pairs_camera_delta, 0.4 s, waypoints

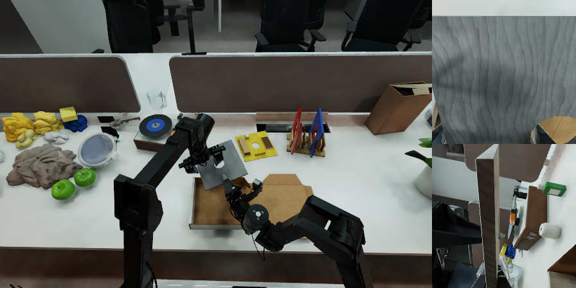R 34 127 787, -43 -72 54, 15 54 83, 6. L -34 87 817, 16 54 83, 93 -37 6, 63. Camera 819, -2 -66 -75

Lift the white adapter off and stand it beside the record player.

R: position x=+1 y=-1 z=+0 rotation rx=+0.1 ry=+0.0 rz=+0.1 grip=+24 | L: position x=+0 y=-1 z=+1 rotation rx=+0.4 ry=-0.4 rz=+0.2 grip=-40
